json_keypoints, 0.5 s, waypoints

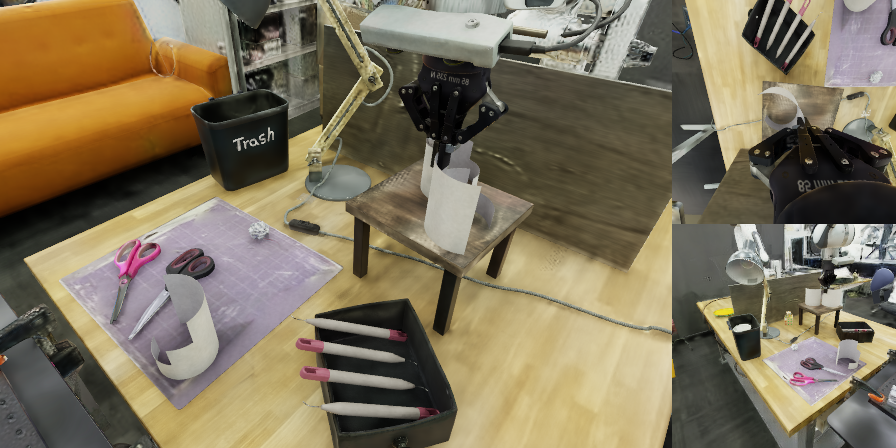R 627 -187 240, 0 0 -100, 2 100 0, 3. Camera 190 -381 486, 61 51 -61, 64 -77 -1
{"arm": {"points": [626.9, -186.4, 359.6, 626.5, -198.2, 239.6, 626.8, -175.2, 239.5]}}

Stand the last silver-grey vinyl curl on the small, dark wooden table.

{"arm": {"points": [626.4, -187.0, 369.9, 625.8, -209.2, 250.0, 626.5, -165.5, 249.9]}}
